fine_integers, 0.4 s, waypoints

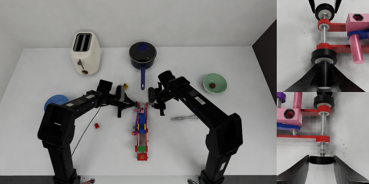R 367 -74 37, 2 42 -91, 100 0 2, 34. L 371 35 17, -1 -87 -49, -100 1 0, 13. Camera 56 -1 805, 44 1 -90, 0 -100 -1
36734,-7417,3651,-19810,-19903,-4614,3359,37065,3514,1685,15660,-15882,9160,1341

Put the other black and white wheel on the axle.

36902,-6972,3621,-19880,-19830,-4653,12,37082,3503,1688,15662,-15874,9144,0
